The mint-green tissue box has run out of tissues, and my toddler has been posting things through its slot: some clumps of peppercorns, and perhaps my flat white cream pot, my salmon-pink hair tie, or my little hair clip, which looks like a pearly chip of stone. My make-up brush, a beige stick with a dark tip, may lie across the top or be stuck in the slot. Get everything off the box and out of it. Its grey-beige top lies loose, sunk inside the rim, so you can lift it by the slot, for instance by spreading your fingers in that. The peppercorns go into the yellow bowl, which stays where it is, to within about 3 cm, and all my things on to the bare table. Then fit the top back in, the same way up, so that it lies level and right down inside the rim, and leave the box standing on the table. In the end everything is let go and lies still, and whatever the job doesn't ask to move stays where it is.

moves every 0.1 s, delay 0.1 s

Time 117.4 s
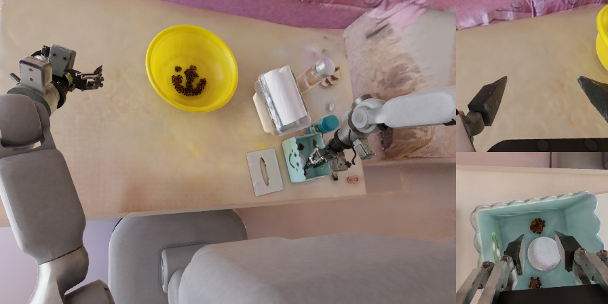C567 R650702285497594466402490483041e653539295 L464679351519560578597498478088e482636208

R499516493
R499514495e490512507
R499512496e489510507
R501510495
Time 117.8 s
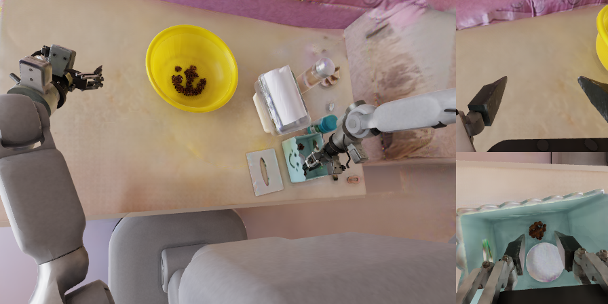C567 R649708283497594466402490482041e651544297 L464679351519560578597498478088e482636208

R501508496
R500505498
R499504500
R499505499
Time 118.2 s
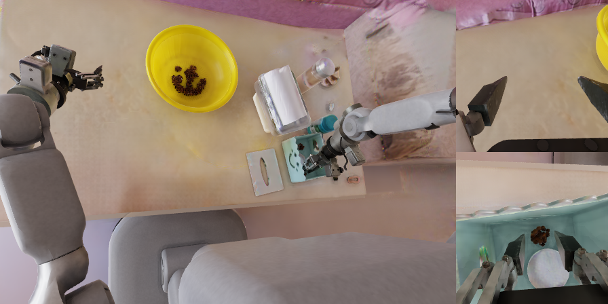C567 R650710282497594466402491482041e650547298 L464679351519560578597498478088e482636208

R498503500500500500460e494502503
R498501500500500500460e494500503
R500500501500499500471
R501500500500500500480
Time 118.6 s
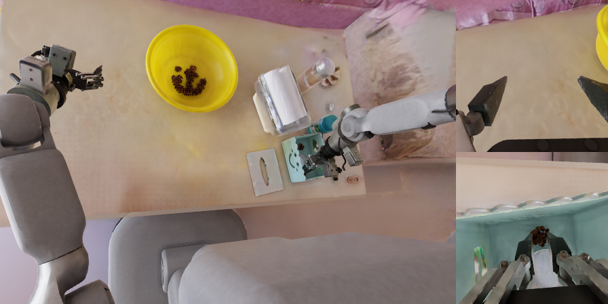C567 R650711282497594466402490482020e648548299 L464679351519560578597498478088e482636208

R501500500500500500480
R500500500500500500480
R500489504
R500477509
R500466516
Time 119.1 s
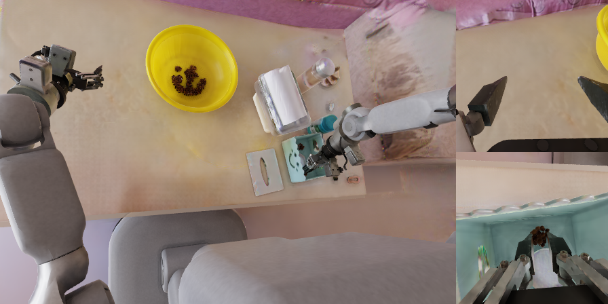C567 R650709282497594465402491482020e648545299 L464679351519560578597498478088e482636208

R500461519
R499459520e490462498
R499459520e486463499
R501465517
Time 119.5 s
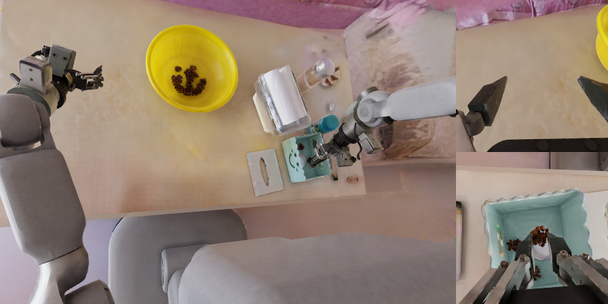C567 R650694289497594465402490482020e647532297 L464679351519560578597498478088e482636208

R501471514
R500484507
R499494503e491494502
Re491498504
